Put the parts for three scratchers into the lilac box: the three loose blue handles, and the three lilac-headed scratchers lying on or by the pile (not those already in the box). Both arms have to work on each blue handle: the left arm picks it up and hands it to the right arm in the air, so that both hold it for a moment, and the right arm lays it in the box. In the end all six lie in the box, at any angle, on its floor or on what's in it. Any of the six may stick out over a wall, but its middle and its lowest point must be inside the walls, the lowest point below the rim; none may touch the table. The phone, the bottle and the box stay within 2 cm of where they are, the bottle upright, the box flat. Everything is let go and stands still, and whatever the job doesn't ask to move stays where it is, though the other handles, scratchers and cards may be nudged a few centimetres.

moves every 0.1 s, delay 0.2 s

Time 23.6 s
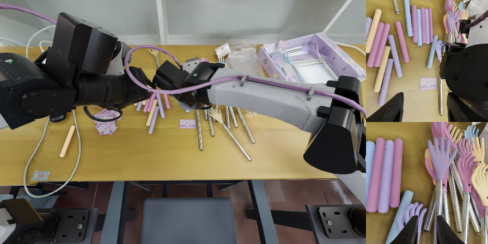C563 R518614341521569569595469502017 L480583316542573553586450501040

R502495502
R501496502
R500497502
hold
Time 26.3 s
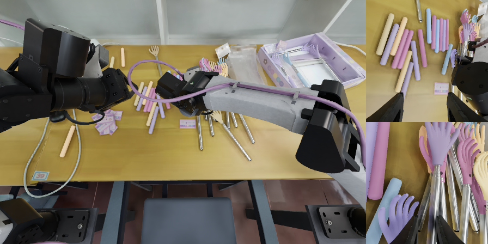C563 R522621340529568567591458503017 L468585316537573557586449510040

R509510500498501497500 L496498499
R509510500498501497500 L497499499
R509510500498501497500
R509509500498501497500
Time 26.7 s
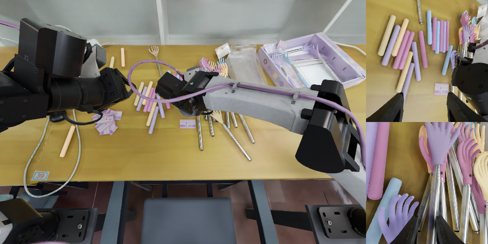C563 R522621340529568568591458503017 L467584316537573558585449510040

R508509499498501498500
R506509499497500499500
R505508498497500499500
R503508497496500500500
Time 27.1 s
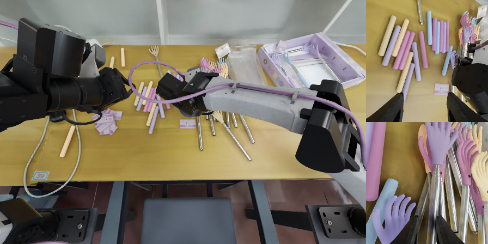C563 R523621340530566569590456502017 L467584316537572558585449510040

R503508497495500501500
R502508496495500501500
R502507497495500501500
R503507497495500500500
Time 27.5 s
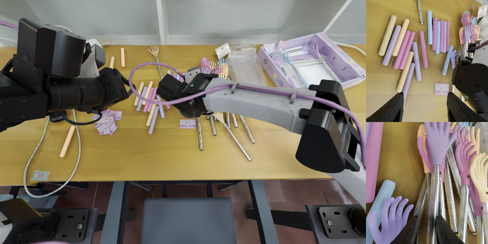C563 R523621341531565569589455502017 L467584316536573558585449510040

R502507497495500500500
R502507497495500500500
R502507497495500501500
R503507497495500501500
R502507497495500501500
R502507497495500500500
R499503495496500501500
R495499494496499502500
R494497494497499503500
R493496494497499503500
R494496495497499503500
R494496495497499503500
R496495496497499503500
R499495497497500503500
R500495497497500503500
R500494497497500503500
R500494497497500502500
R500495497497500502500
R500495497497500502500
R500494497497500502500
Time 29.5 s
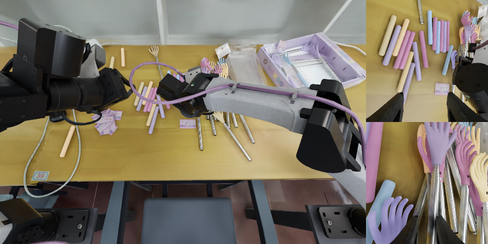C563 R523621341531565569590456502017 L467584316536573558585449510040

R500494497497500502500
R500495497497500502500
R500495497
R499495497
R498496498
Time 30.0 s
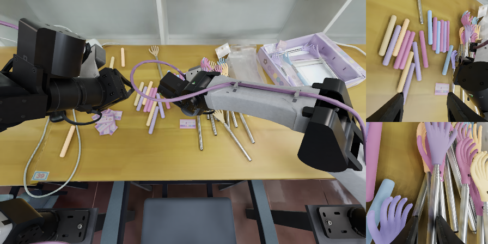C563 R524621341530568567590457503017 L467584316536573558585449510040

R497495499
R497495500
R497495501
R497495501
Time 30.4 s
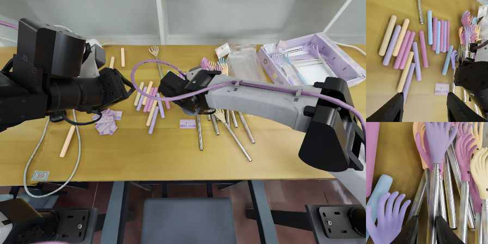C563 R524621340530569566590457504017 L467584316536573558585449510040

R498493500
R498491500
R499491499
R500491499
R498488502504500501500
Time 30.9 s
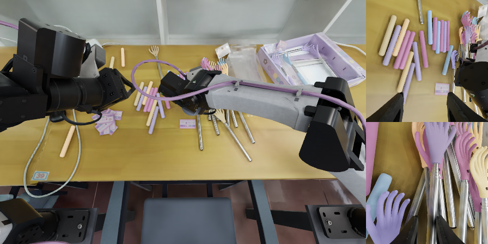C563 R525622339531570565590457504017 L467584316536573558585449510040

R495484504505500503500
R492481507506500504500
R492481507506500504500
R492481507507500504500
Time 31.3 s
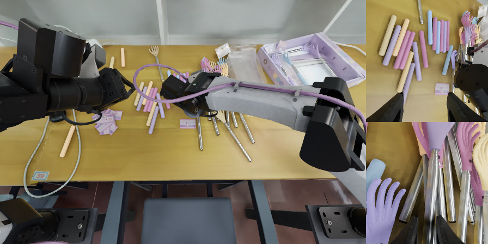C563 R526624338532571563589455506017 L467584316536573558585449510040

R492480507507500504500
R492481507507500504500
R494484507506500503500
R496489506505500501500
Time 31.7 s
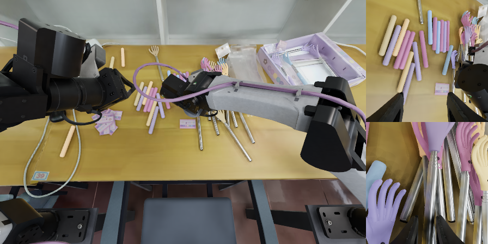C563 R526623338531571563590456505017 L467584316536573558585449510040

R498495505503500500500
R499499503
hold
R501503500
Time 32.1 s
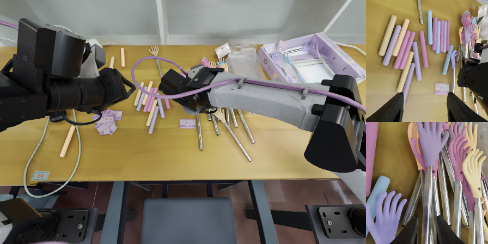C563 R524619340530569566591458503017 L467584316536573558585449510040

R501503499
R501504499
R501503499
R501503499
R501503499
R501503499
R501503499
R503508498499500498500
R504513497498500497500
R506517496498500496500
R508521495497500495500
R508522495497500494500
R507521495497500495500
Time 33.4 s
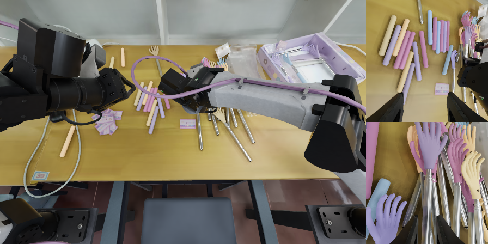C563 R525619340530568566591458503017 L467584316536573558585449510040

R507519496497500495500
R507519496497500495500
R507519496497500495500
R506519496497500495500
R507519496497500495500
R506517496497500496500
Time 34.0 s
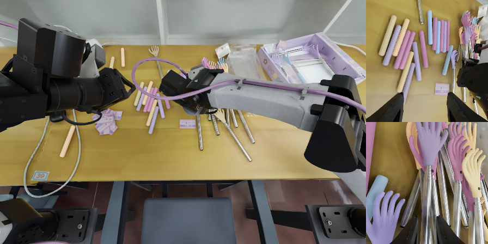C563 R525620339531569566590457503017 L467584316536573558585449510040

R505512497498500497500
R502504499
R501503499
R501502499
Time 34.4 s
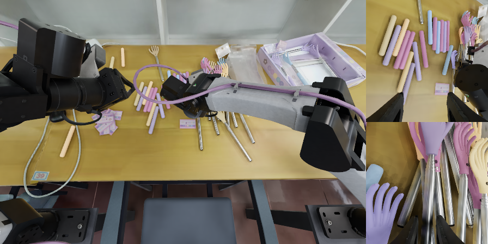C563 R526624339533569565589454504017 L467584316536573558585449510040

R501502499
R500502499
R500502499
R500502499
R500502499
R500502499
R500502499
R500502499
R500502499499500500484
R500502499499500500484
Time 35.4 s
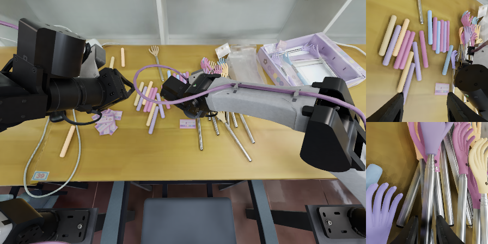C563 R527624339533568565588453504017 L467584316536573558585449510040

R499502499499500500492
R499502499499500500492
R499502499499500501492
R499502499
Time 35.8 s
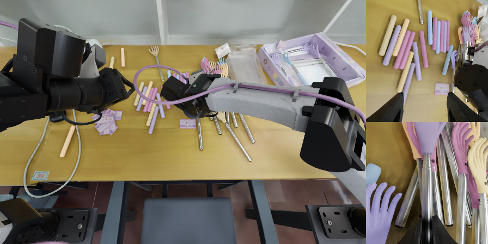C563 R527624339534568565588453504009 L467584316536573558585449510040

R499502499
R499502499
R499502499
R499502499
R499502499
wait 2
R499488500501500502492
R498475499502500504492
R500457500504500507492
R503440501506499510492
R514430507507499513492
R521420516511498515492
R539425529512497515492
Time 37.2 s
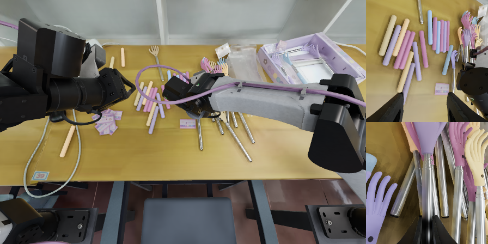C563 R529622336532571562589455506009 L467584316536573558585449510040

R553436538513496515492
R564450542512495513492
R565457544512493512492
R561458545513491512492
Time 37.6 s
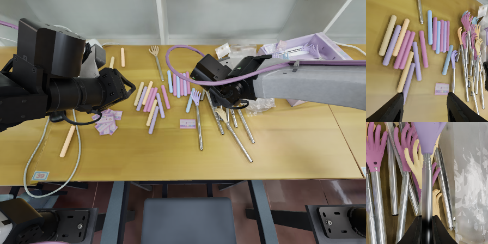C563 R546612339525575562592463508009 L467584316536573558585449510040

R559456546514490512492
R560454546514489512492
R561453547515488511492
R563454545515488509492
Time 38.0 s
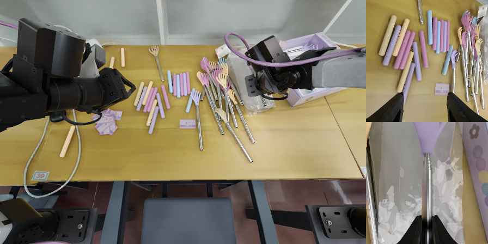C563 R572612347517579559595471511009 L467584316536573558585449510040

R564455544515487508492
R564456542514487507492
R566456541514487506492
R567456541514487504492
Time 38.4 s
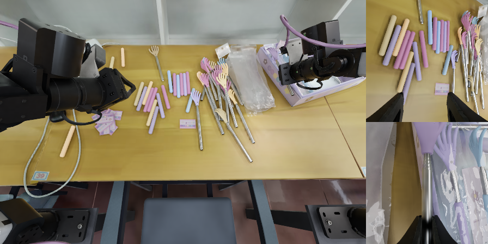C563 R597611357506580560597481516009 L467584316536573558585449510040

R567455544514486503492
R568461544513486502492
R568470538509486502492
R559483530506488502492
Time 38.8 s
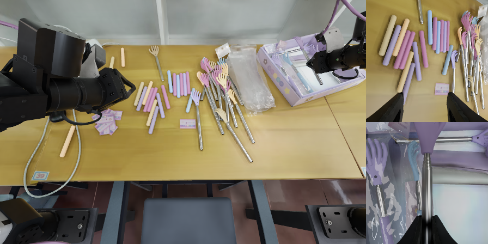C563 R623607367495578563597489521009 L467584316536573558585449510040

R549490526504489502492
R530504518501490501492
R518515513499492501492
R507520509498494500492
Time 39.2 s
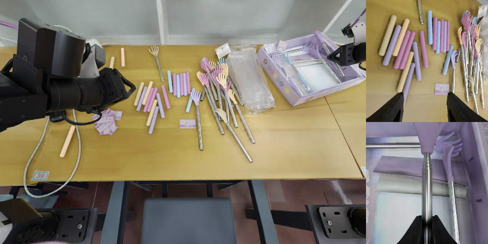C563 R644609375487577562596495527009 L467584316536573558585449510040

R503521508499496500492
R504511510501497498492
R505501513503498497492
R506493514505498496492
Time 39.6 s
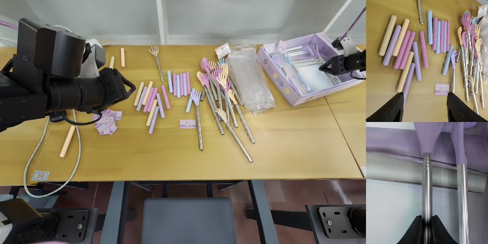C563 R645624374479582553595504532009 L467584316536573558585449510040

R506494511504499496492
R507494509504499496492
R506495509504499496492
R506494509504499496492
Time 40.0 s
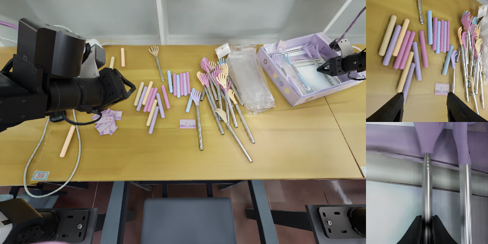C563 R645625375478582552594505533009 L467584316536573558585449510040

R506494508504499496492
R506494508504499496514
R506494508504499496507
R505494508504499496505
R505492507504500496500
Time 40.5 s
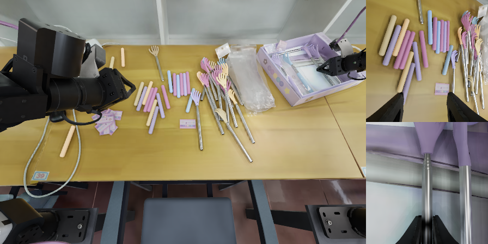C563 R645625376477582553594505533015 L467584316536573558585449510040

R505493505503501497500
R505493504502501498500
R503493503
R502493503
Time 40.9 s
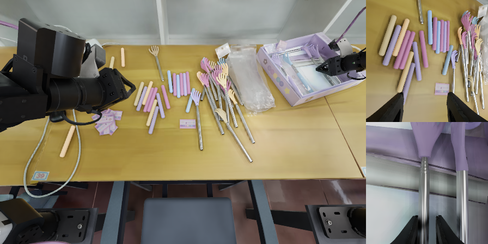C563 R646626377478581554594502534016 L467584316536573558585449510040

R501494502
R501494502
R501495501
R501495501
